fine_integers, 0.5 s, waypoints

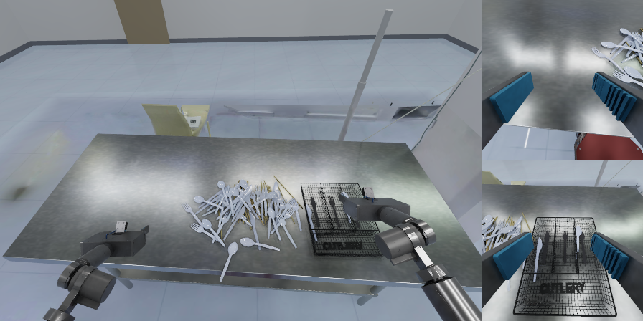R 527 -382 206, 77 -1 -64, -2 -100 -1, 74. L 462 375 127, 73 1 -68, 2 -100 1, 74. Base. Head 0 45. Camera 60 -1 850, 72 0 -70, 0 -100 -1
52721,-38180,20638,28468,-324,13266,7400,46185,37476,12737,-28790,-289,-12555,7400,0,0,0,0,7814

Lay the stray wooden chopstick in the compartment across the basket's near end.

52721,-38180,20638,28452,-318,13276,7400,46185,37456,12736,-28794,-294,-12556,7400,2349,734,78,0,7814
